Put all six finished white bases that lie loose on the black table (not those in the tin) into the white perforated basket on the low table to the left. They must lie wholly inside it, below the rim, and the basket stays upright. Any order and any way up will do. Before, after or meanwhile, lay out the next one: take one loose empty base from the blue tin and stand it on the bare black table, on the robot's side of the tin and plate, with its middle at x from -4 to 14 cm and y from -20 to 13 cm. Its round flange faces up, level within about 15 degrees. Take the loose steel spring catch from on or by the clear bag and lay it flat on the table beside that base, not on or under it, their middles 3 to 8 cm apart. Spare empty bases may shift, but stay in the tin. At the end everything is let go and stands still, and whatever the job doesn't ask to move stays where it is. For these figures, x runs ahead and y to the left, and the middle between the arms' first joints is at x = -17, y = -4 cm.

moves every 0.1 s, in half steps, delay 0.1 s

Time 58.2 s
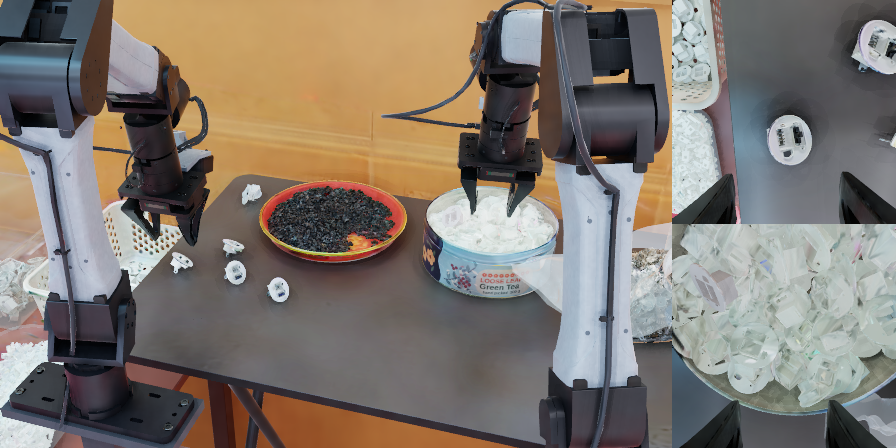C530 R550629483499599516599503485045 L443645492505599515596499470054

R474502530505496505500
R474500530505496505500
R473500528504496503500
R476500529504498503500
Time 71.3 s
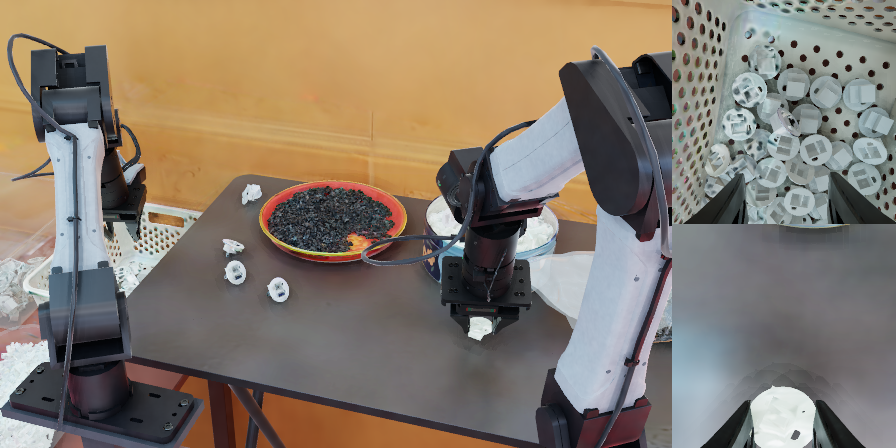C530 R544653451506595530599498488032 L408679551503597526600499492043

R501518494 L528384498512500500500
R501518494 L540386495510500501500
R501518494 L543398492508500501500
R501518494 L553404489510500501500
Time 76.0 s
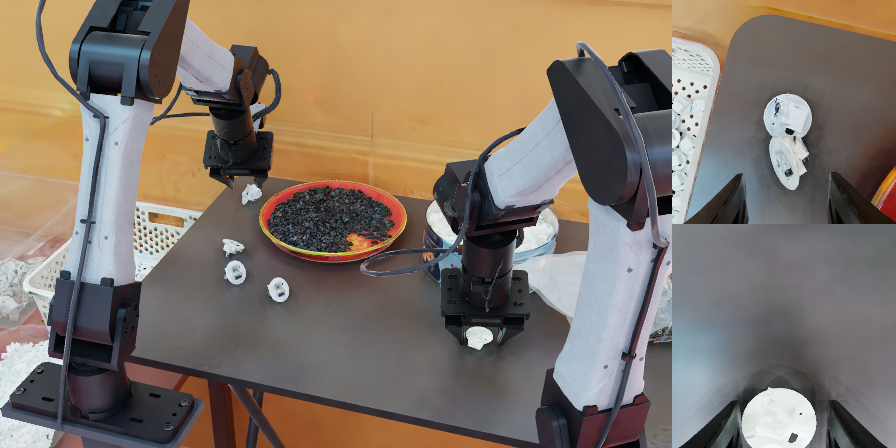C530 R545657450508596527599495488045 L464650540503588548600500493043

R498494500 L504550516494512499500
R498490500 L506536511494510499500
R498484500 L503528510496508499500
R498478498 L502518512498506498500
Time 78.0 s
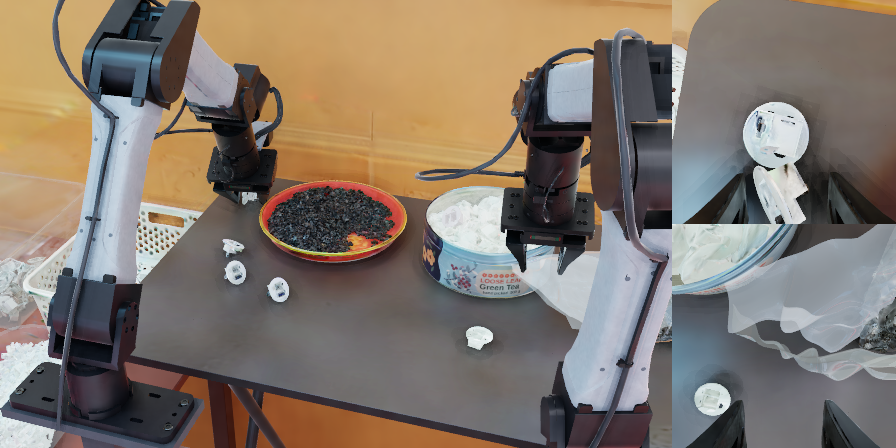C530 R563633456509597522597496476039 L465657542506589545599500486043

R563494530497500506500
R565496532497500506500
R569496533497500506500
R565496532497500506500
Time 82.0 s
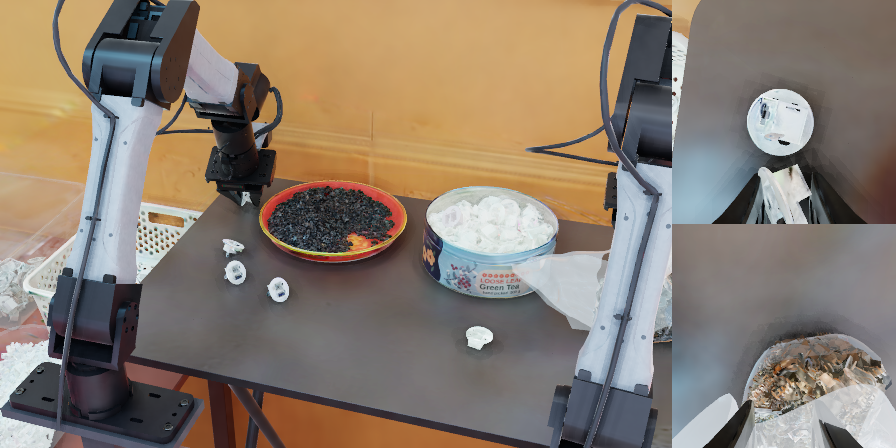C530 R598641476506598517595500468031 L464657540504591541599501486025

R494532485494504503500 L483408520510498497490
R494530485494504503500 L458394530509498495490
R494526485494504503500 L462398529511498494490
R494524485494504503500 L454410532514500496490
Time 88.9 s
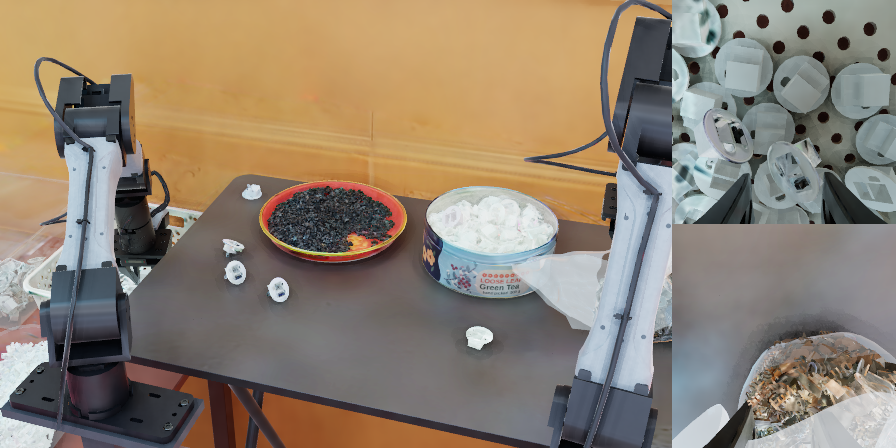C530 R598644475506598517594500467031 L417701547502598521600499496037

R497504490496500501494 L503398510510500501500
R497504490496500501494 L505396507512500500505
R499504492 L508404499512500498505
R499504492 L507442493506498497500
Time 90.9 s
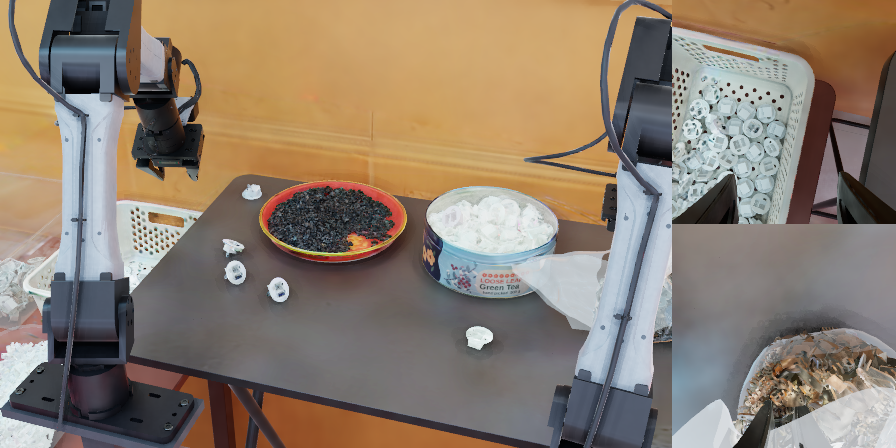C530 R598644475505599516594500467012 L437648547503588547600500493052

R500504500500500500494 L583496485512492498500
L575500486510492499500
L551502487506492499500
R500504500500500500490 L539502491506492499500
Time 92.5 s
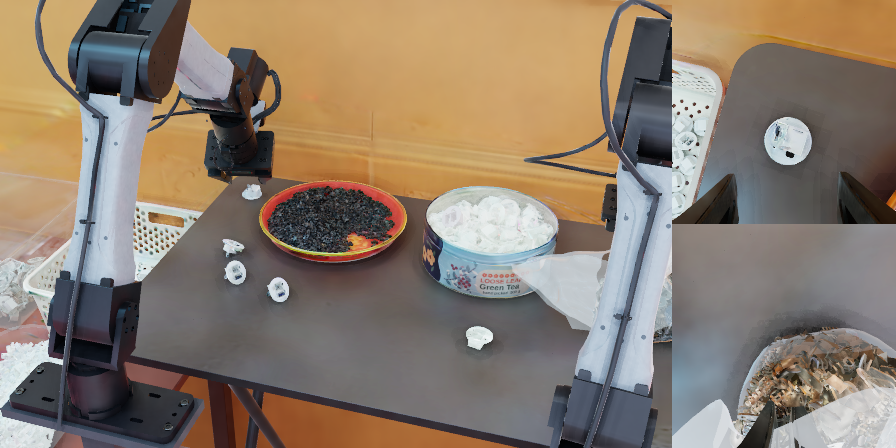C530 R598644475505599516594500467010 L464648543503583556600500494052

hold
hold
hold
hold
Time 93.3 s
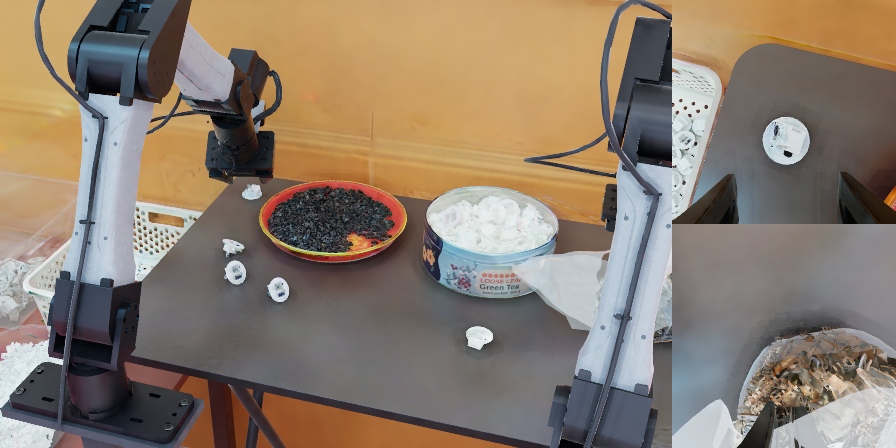C530 R598644475505599516594500467010 L464648543503582557600499496052

hold
R500498500 L500520512
R500492500 L501538526
R500486502 L501560534
R500478502 L499584540493500505500
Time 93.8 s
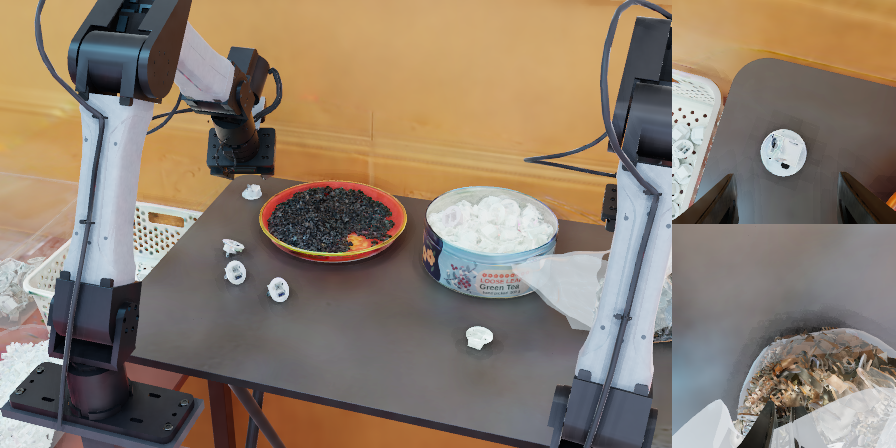C530 R598644475505599516594500467010 L465648545504580560600498496052

R501468504 L496570531493500505500
R505456509 L495542523
R493436509509500495491 L494518519
R483414510513500494491 L496514519
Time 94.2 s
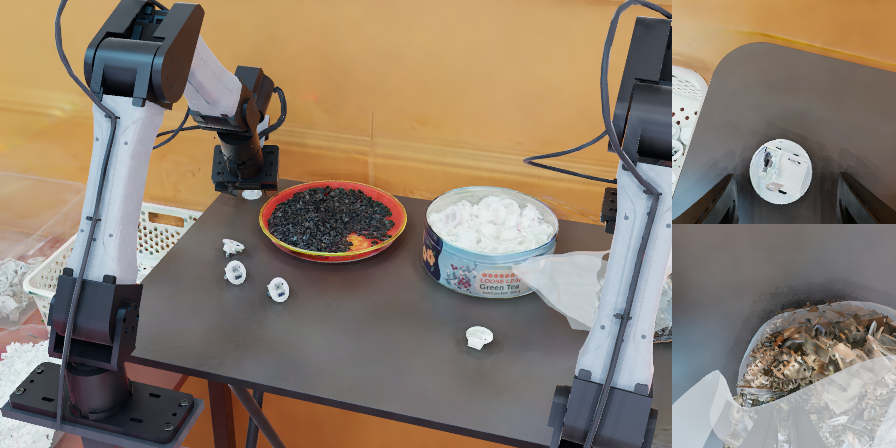C530 R596644470502600509594501467010 L465656547503582557600499496052

R464410503517500492491 L496516515
R447406499525500489491 L496518515
R432416491527498488491 L497518510
R427432483523500491491 L497516504
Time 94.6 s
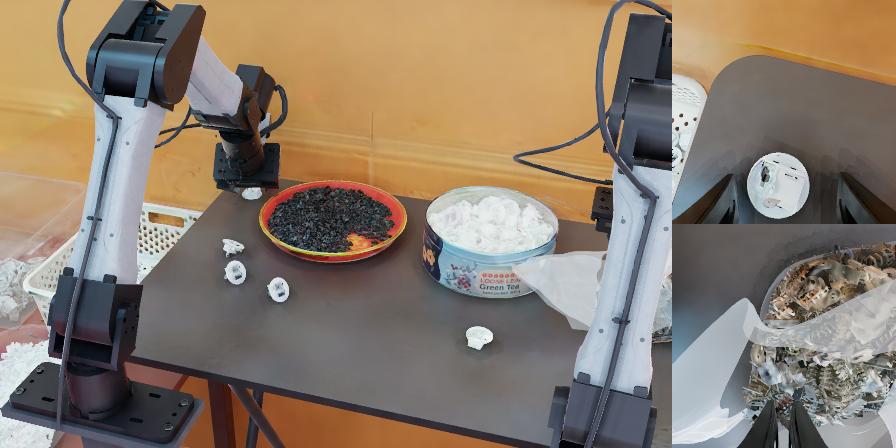C530 R589640465501600505594500466010 L466656549503581558600499496052

R451446498521500493491 L496508503
R451452498521502493491 L496504501
R445452493523502493491 L496502501
R447450495523500493491 L496504501
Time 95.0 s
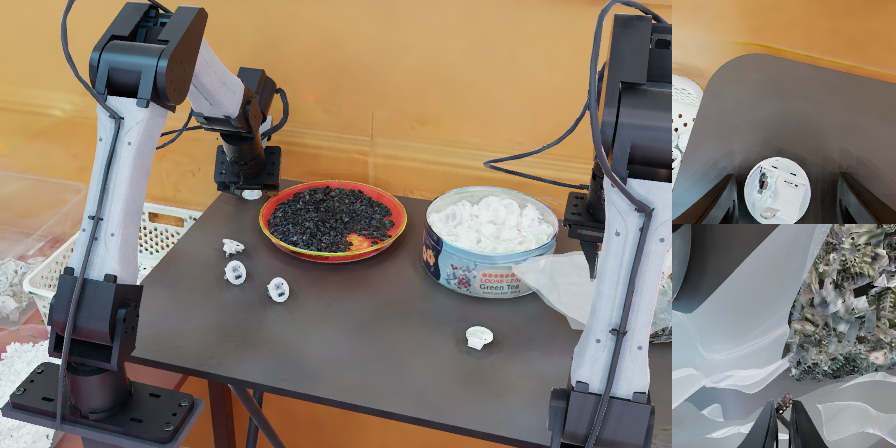C530 R580640458502600504594500466010 L466657549503582558600500495052

R445450497525500493491 L496504501
R441458494523502493491 L498504498
R438462490522502495491 L498504498
R443478494524502495491 L498502498
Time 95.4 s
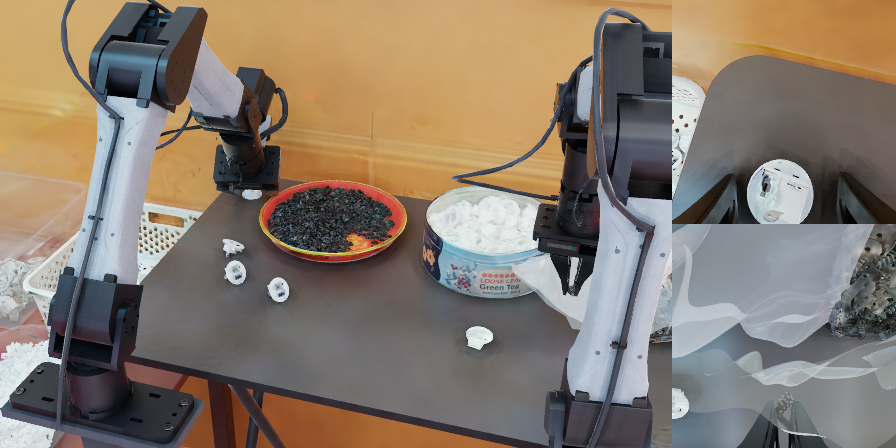C530 R569640452503600505595498467010 L465657550502582558600500495052

R445492497524504495491 L498504498
R444504491522504497491 L500502498
R456512502520504497491 L500502498
R471512512522504497491
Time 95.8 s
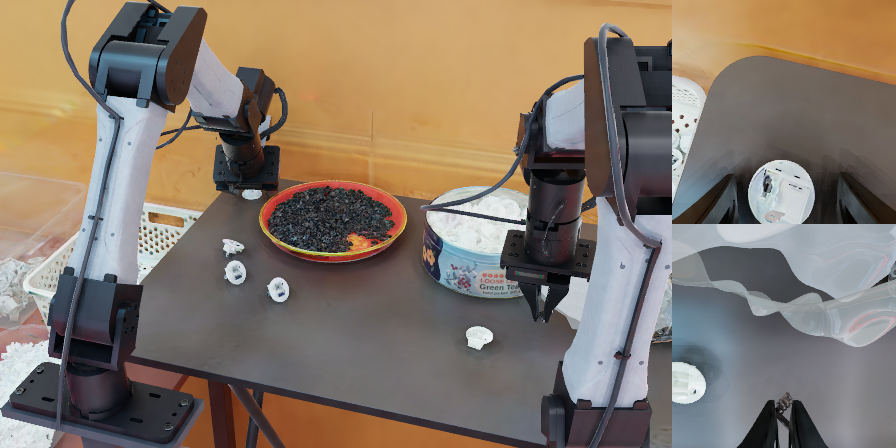C530 R560646446505600506595497467010 L465657550502582558600500495052

R481508521522502499491
R487494522520502499491
R489490526518500500491
R490490532518498500491
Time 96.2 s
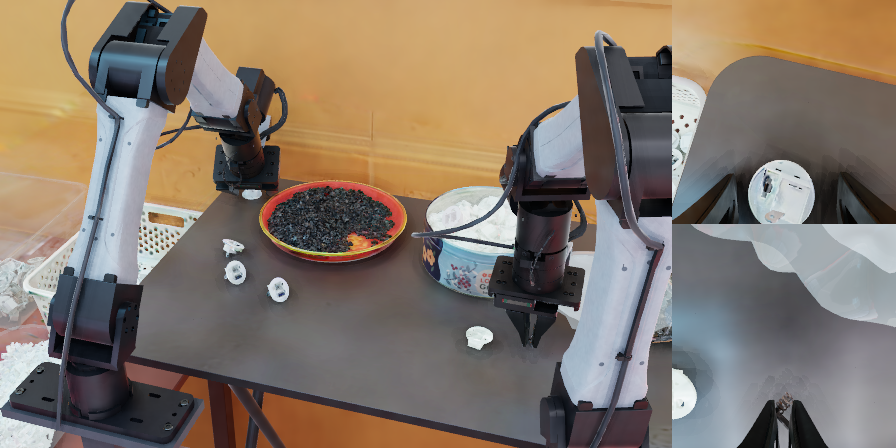C530 R558652443505600507594497465010 L465657550502582558600500495052

R490490532518498498491
R490492530516498498491
R492490531516498500491
R492488531516498500491
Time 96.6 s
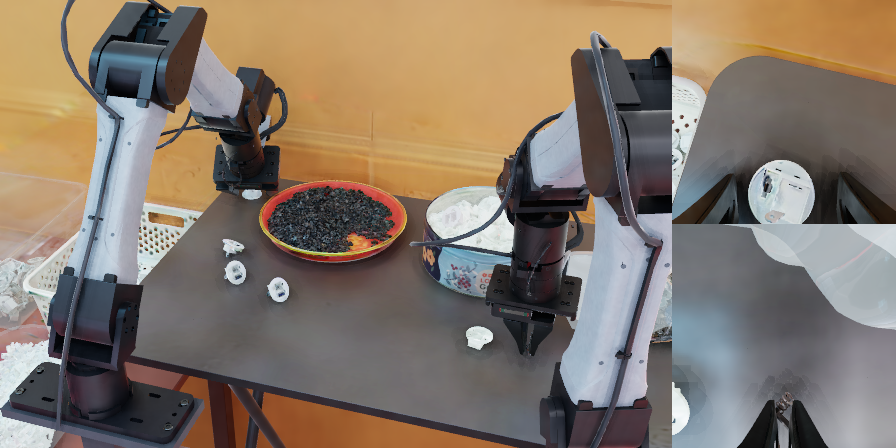C530 R558655443506600508594497465010 L465657550502582558600500495052

R492486533516496500491
R492486533516496500491
R492484533516496500491
R492486531516498500491
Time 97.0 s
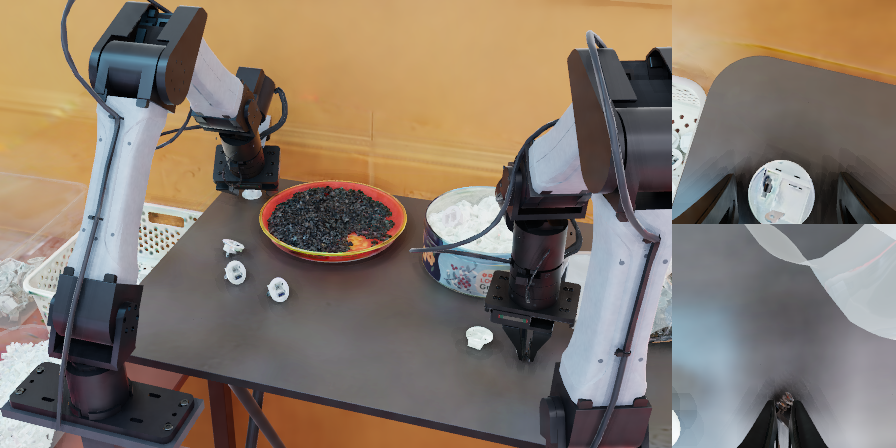C530 R558657443506600508594497465010 L465657550502582558600500495052

R492486531516498500491
R492486527514496500491
R491486525512496500491
R491486523512496500491
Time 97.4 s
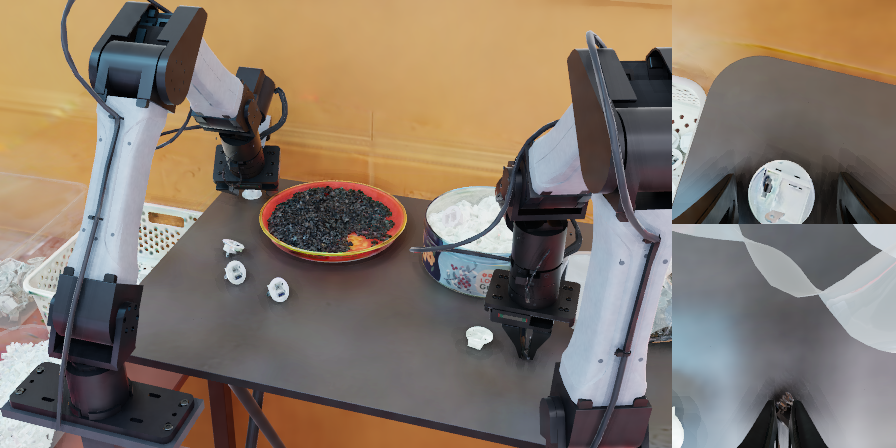C530 R558658444506599510594498465010 L465657550502582558600500495052

R491486523512496500491
R491486523512498500491
R491486523512498500491
R491486523512496500491
R491486523512496500491
R491486523512496500491
R491486523512496500491
R491486523512496500491
R491486523512498500491
R491486523512496500514 L500502498498500498460
R491486523512496500513 L500502498498500498460
R491484525512496500510 L502502500500500498475
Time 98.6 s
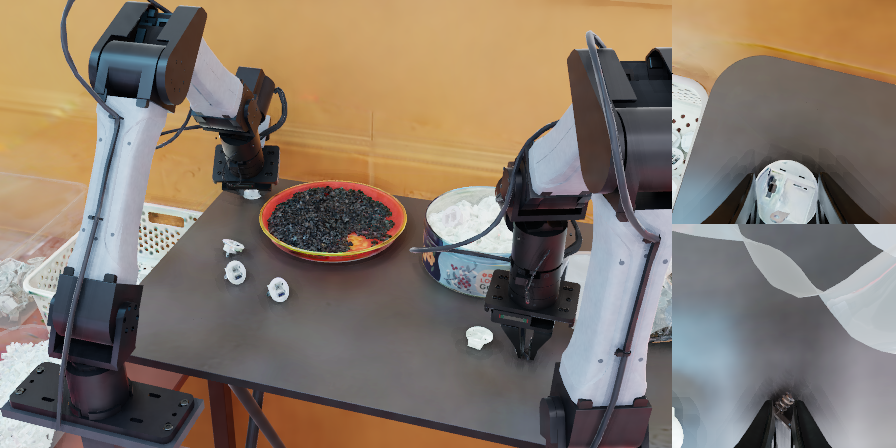C530 R558658444507599509593497465017 L465657550502582558600500496032

R500500500500500500500 L500500500500500500476
R500500500500500500500 L500500500500500500476
hold
R497500504
R495494505 L502500500
R493490505
R489482508 L496470499498500500490
R489476508 L490442497494500499490
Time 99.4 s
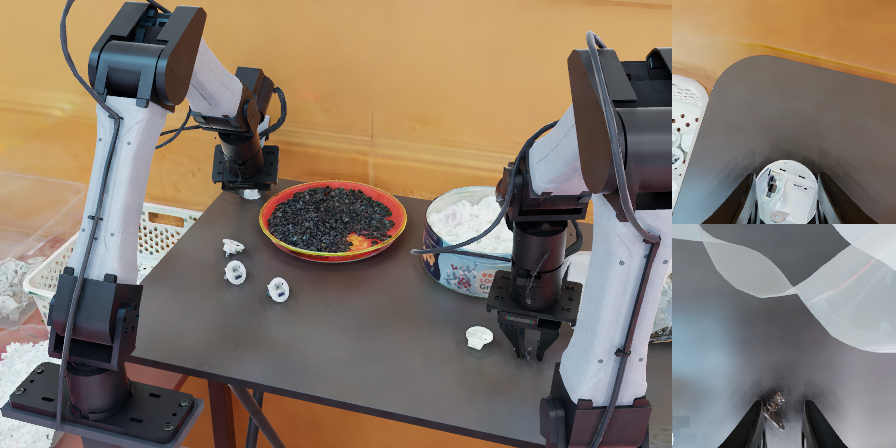C530 R559658444508599509593496464022 L465657550502582557600500496032

R491474511 L490438503
R490466519508498501500 L471428510504500497490
R489458526510498501500 L453416510506500497490
R490452532514496502500 L441404512505500495490
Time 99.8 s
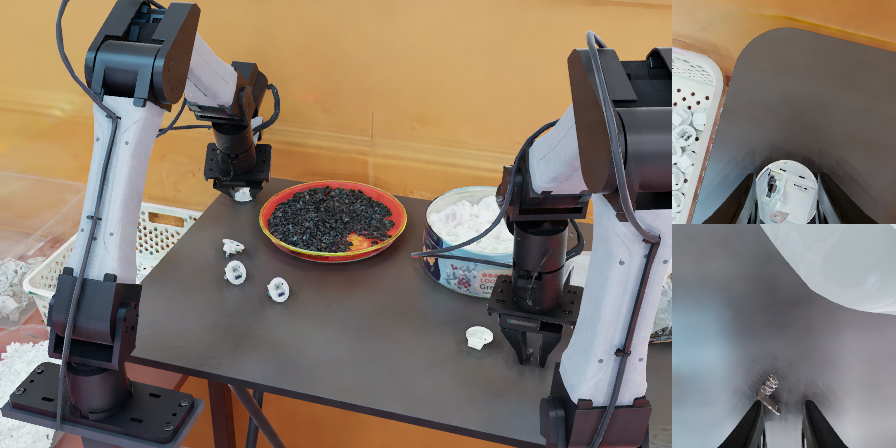C530 R559658440509600503593493463022 L460657546499588548600502497032

R488444544518496502500 L434408517509502495490
R489434552522496501500 L434414521513504494490
R488428558527496503500 L433428515512506496490
R488432560529496502500 L457436514512506496490
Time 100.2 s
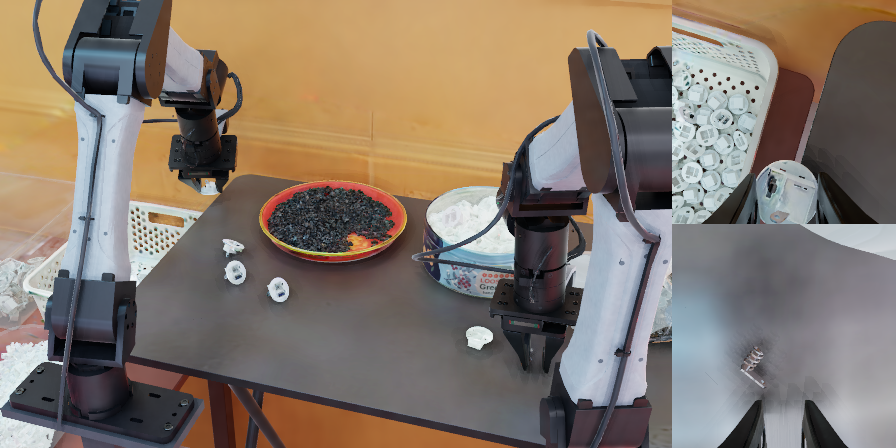C530 R559656437509600497593491464022 L446653545499590543600501501032

R490426558533492502500 L457440512512508496490
R489420554534488501500 L449440511512508496490
R491414552539486503500 L433442509510506497490
R489422552536486501500 L449440511512506498490
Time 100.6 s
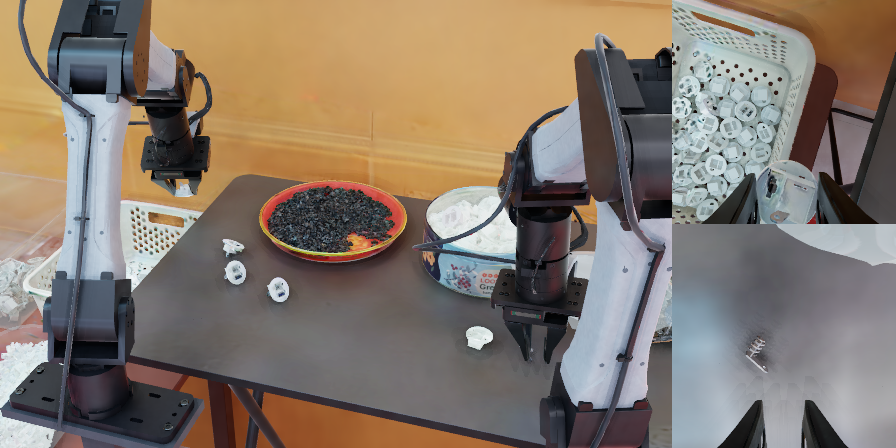C530 R559652438509600501593492464022 L436654544500592539600500501032

R490424548534484501500 L453446514512506498490
R491422541533482502500 L450454515510508499490
R491416540534480501500 L439462514508508499490
R491424541533484502500 L450466517508506501490
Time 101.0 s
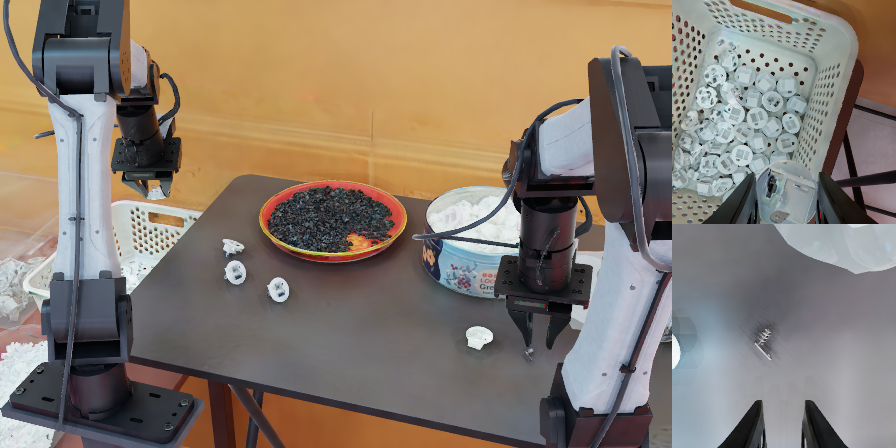C530 R559647438508599507595494469022 L425654542500593537600499501032

R493422539534484501500 L455490514506506501490
R493418537534482501500 L459516510500506500490
R493408535536480501500 L452536506496506499490
R491420538533482502500 L463522509
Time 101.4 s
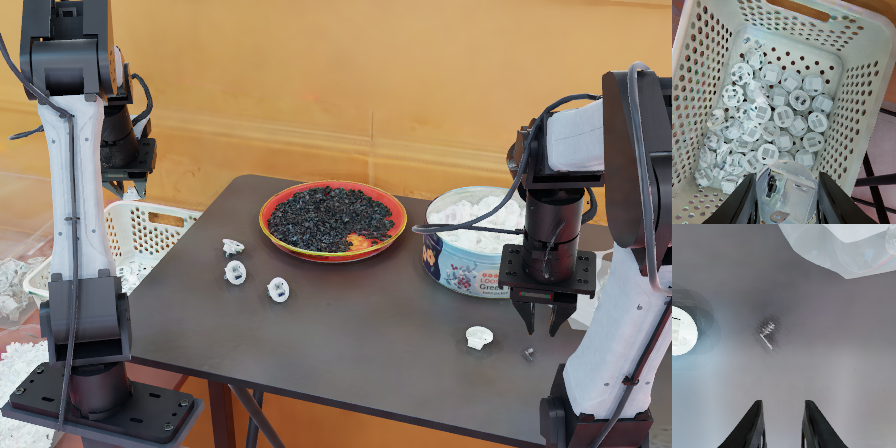C530 R559643438508599513597496474022 L415656542500594535600500501032

R493414537535482503500 L469524510500504500490
R493406535539480503500 L478530515502504500490
R495396537541480503500 L478542515502504500490
R495410539537484503500 L478556515500504500490
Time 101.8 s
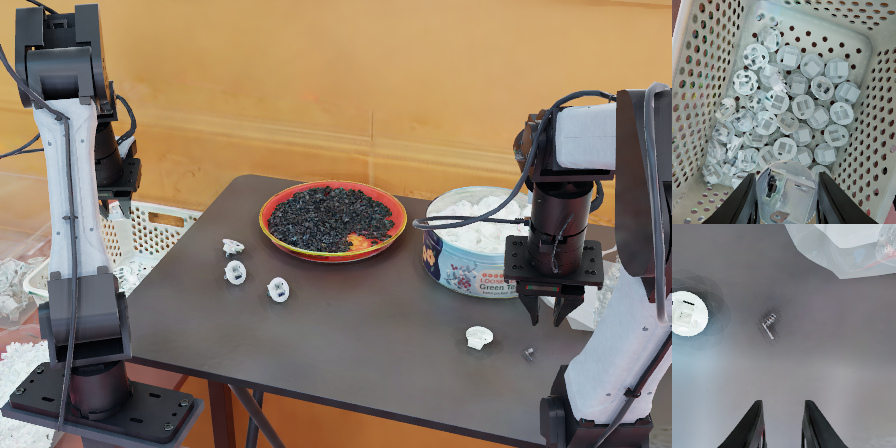C530 R559638436507598519598496481022 L409665540500595530600499502032

R493426539531488502500 L480558517500504500490
R493440535527492503500 L487546522
R493440535527494503500 L491548521504502501490
R493440535527494503500 L491552523504502501490
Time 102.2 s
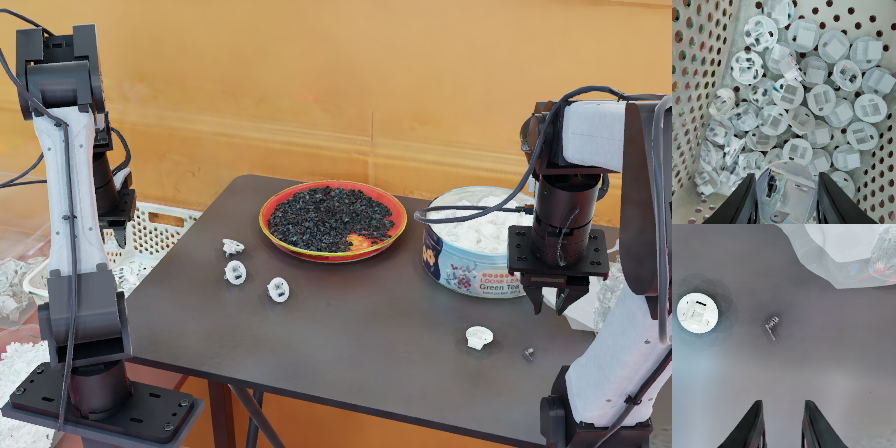C530 R560635437506597522599497485022 L406678539501597525600499502032

R493440535527494503500 L493542523502502502490
R494448529523496503500 L490544519
R496470519514498502500 L489540524504500503490
R497488508506498501500 L487536526504500503490
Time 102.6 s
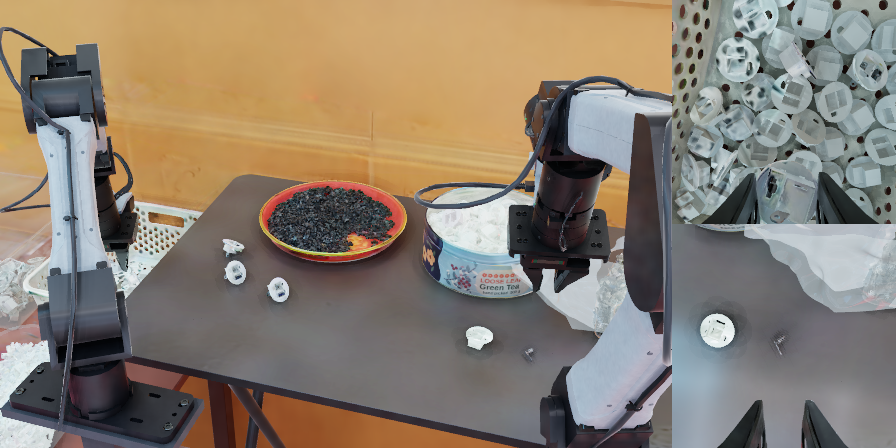C530 R559629440505595531599499486022 L405689539501598521600498502032

R499496506 L491532521
R499496504 L491522523506500503490
R501496504 L491514523509500505490
L489508526509502505490
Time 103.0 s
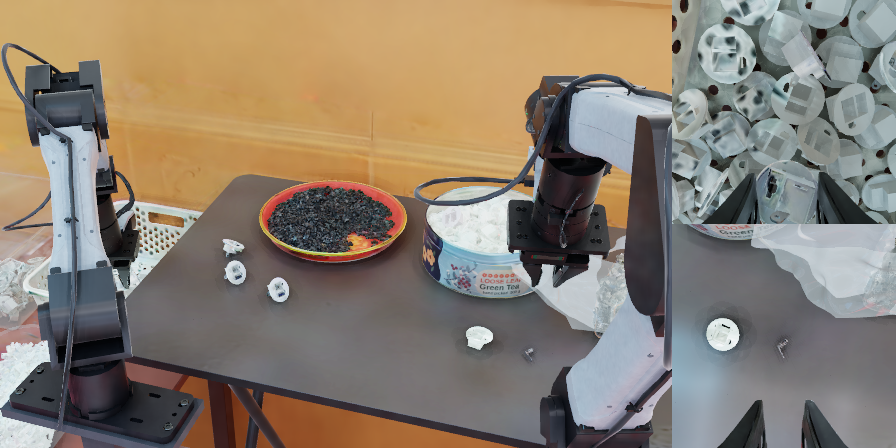C530 R559628441504594533599500487022 L405697538502598519600498502032

L491504523509502505490
L491502523509500505490
L491502523509500505490
L491502523506500503490
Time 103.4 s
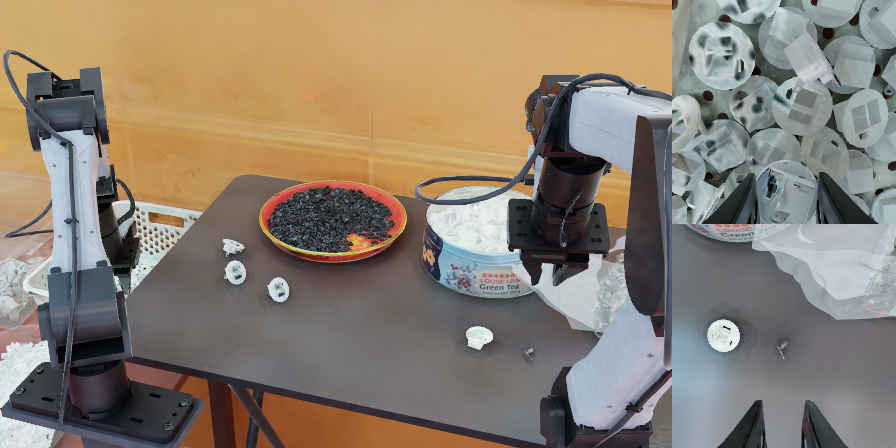C530 R559628441504594533599500487022 L405701539502598520600498502032

L491502523506500503490
L493496523506500503490
L494492519506502503490
L496490517506502503490
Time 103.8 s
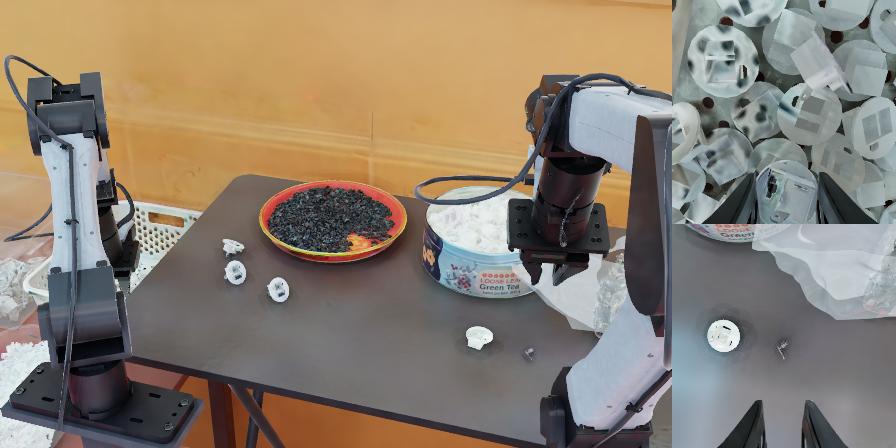C530 R559628441504594533599500487022 L404703539502598520600498502032

L496490517506502503490
L496490517506502503490
L496490517506502503490
L496490515506500503490
L498492512
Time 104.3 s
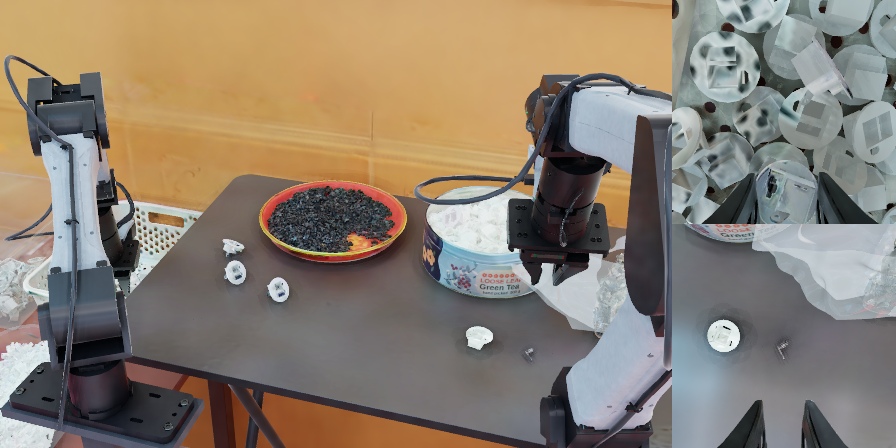C530 R559628441504594533599500487022 L404703540501598521600498502032

L499492508
L501492506
L501494506
L501494506
L501494504
L501494504
L500494502
L498494502
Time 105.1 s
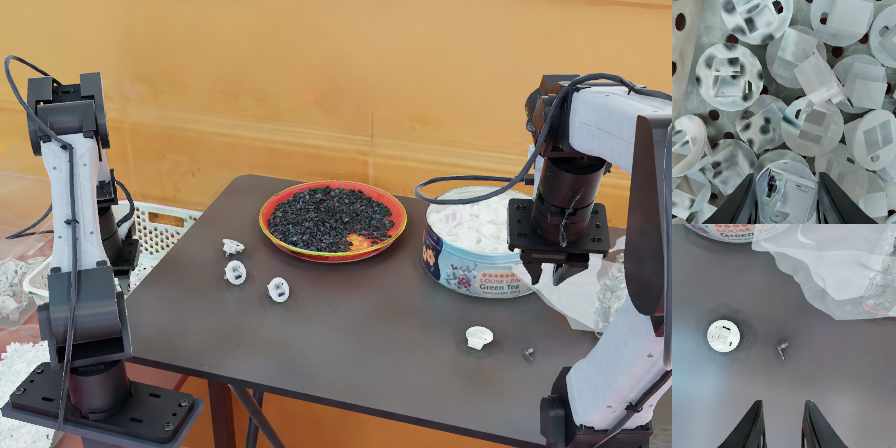C530 R559628441504594533599500487022 L404703541501597523600499502032

L498494502
L500494502
L500494502
L498494502
L498496500
L498496502
L500496502
L500496502500500500514
L498496502500500500513
L498496502500500500510
L500496502
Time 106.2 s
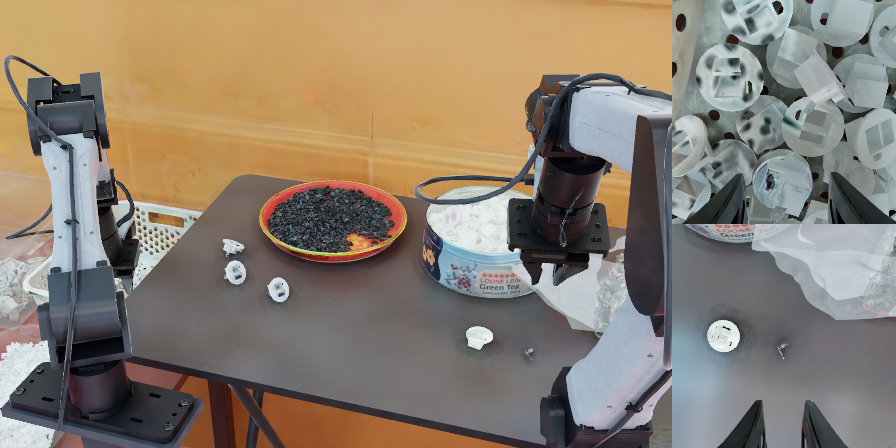C530 R559628441504594533599500487022 L404703541501597523600499502043

L500496502
L500496502
L500466502
L500436502
L501400504
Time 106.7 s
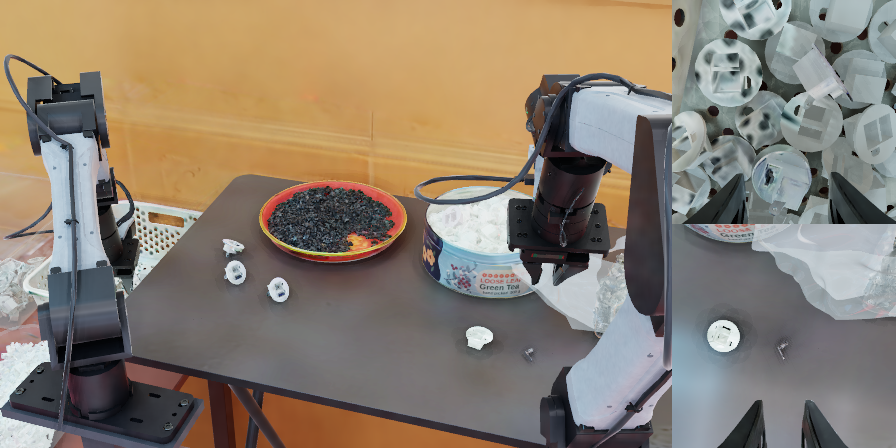C530 R559628441504594533599500487022 L404701540501598521600498502043

L504384503
L509382493500500500500
L512388482
L519390477494498499500
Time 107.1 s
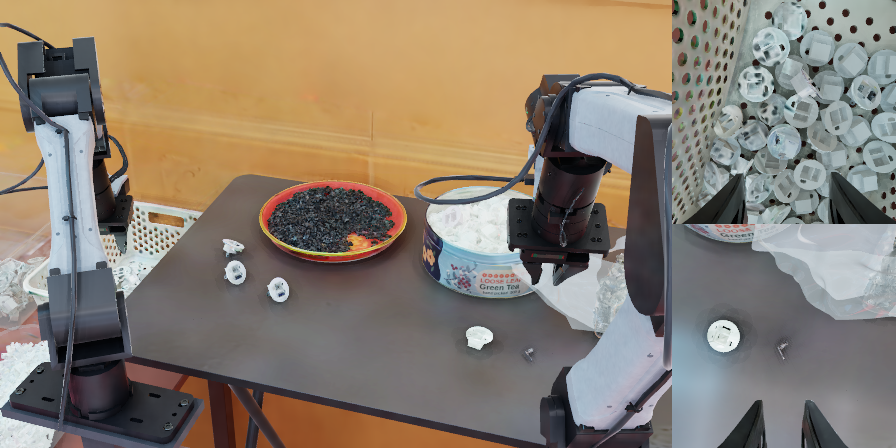C530 R559628441504594533599500487022 L403682543500597525600499502043

L524384483
L536386485
L547388486502500502500
L559406474
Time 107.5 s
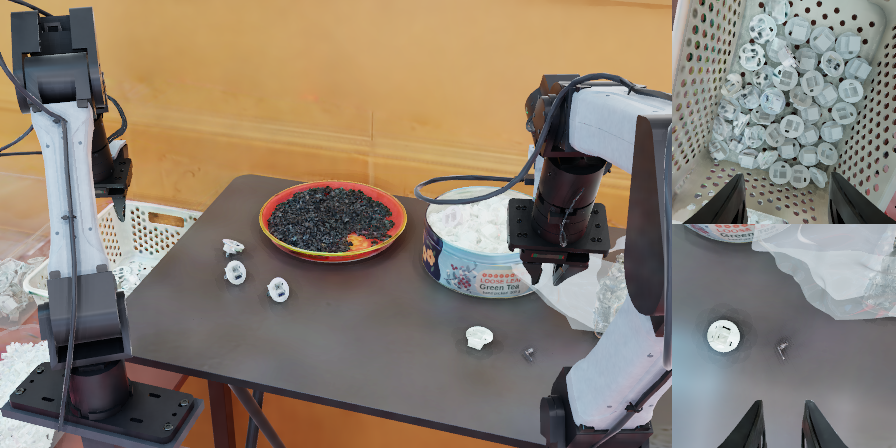C530 R559628441504594533599500487022 L407660538501598520600498503043

L568428463
L572458452496498501500
L575484440490496499500
L561502445490496499500
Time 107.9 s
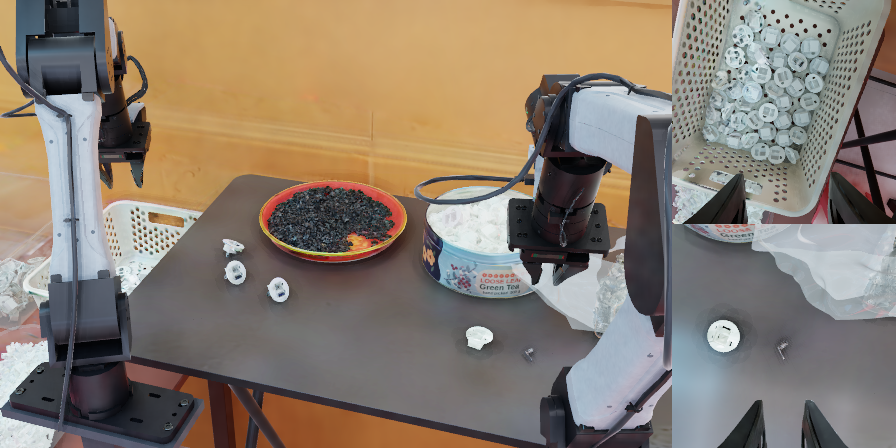C530 R559628441504594533599500487022 L416646535500597524600499502043

L559510444490496499500
L563512441492496499500
L569512440492496501500
L573512442494496501500
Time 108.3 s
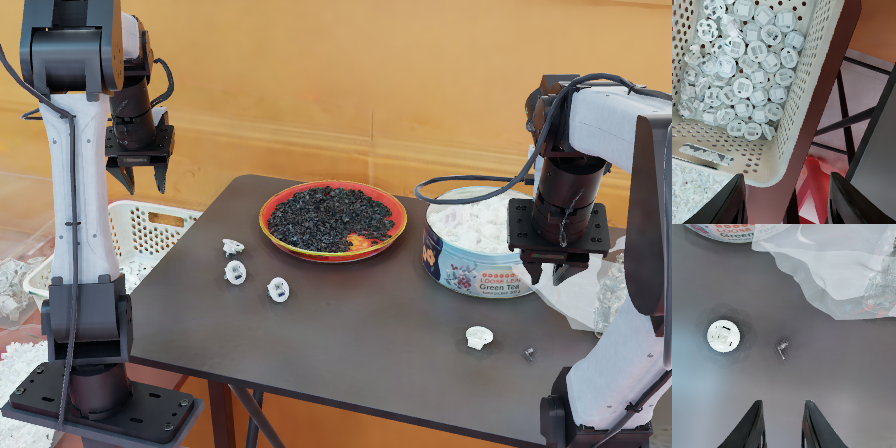C530 R559628441504594533599500487022 L429644525501598520600499502043

L571514444496494501500
L569516442496494501500
L547516457496494501500
L547516457494494501500
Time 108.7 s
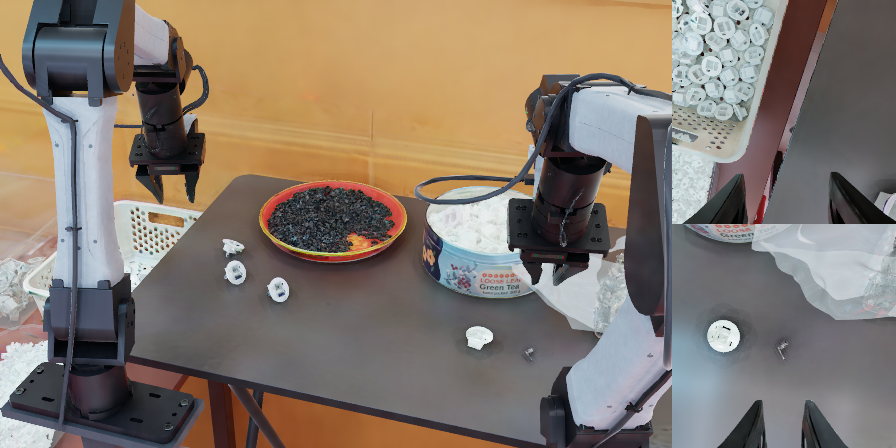C530 R559628441504594533599500487022 L441643517501598519600499501043

L552518455494494501500
L564518447494496501500
L551516457496496501500
L537516463496494503500
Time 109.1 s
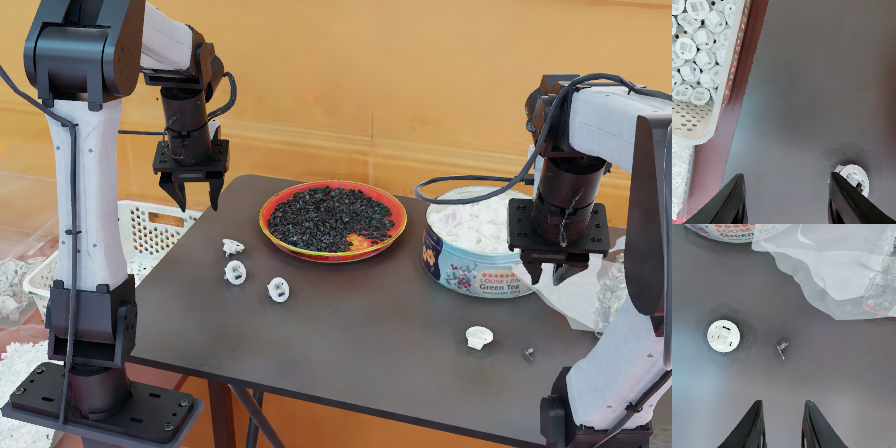C530 R559628441504594533599500487022 L450643511501598518600499502043

L530516466496494503500
L530518468496496503500
L524518471496496503500
L519518475496496503500
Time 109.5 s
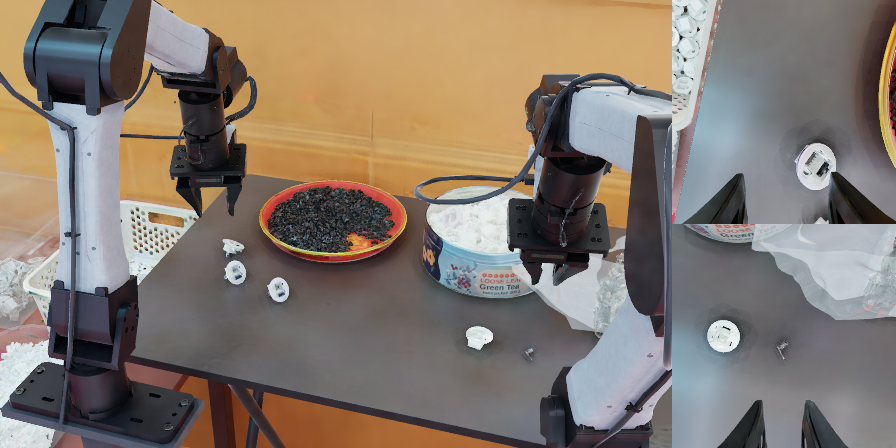C530 R559628441504594533599500487022 L456643507501598518600499503043

L515518478496496503500
L513518478
L511518478
L511518478
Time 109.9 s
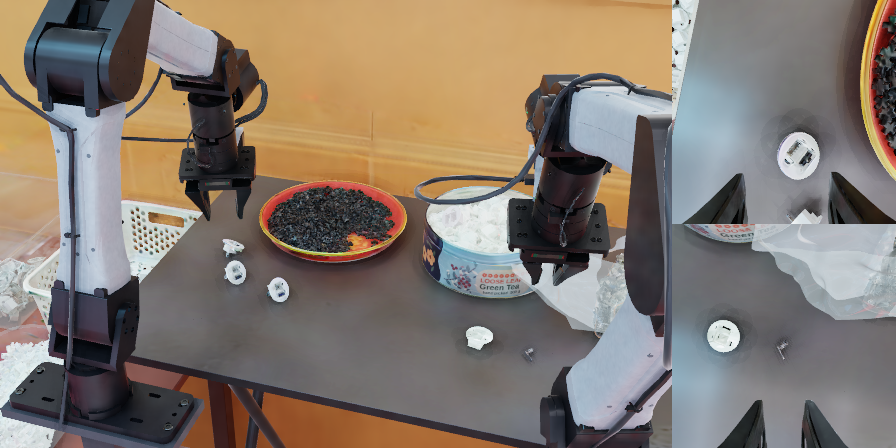C530 R559628441504594533599500487022 L459643505501598518600499504043

L511518480
L508518483
L502518488
L498518488
